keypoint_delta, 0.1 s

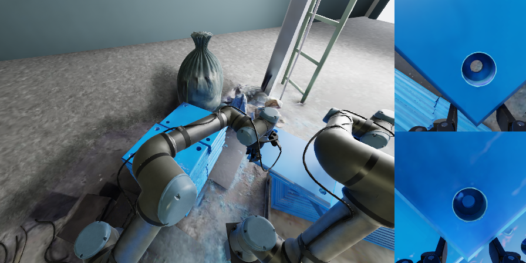R 795 748 496, -3 100 -1, -12 0 99, 50. L 297 742 500, 0 100 -1, 13 -1 -99, 46. Camera 1236, 1 73 68, 100 -1 0

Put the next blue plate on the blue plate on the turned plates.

R512499491494501531502500472 L516497491499500534508499469
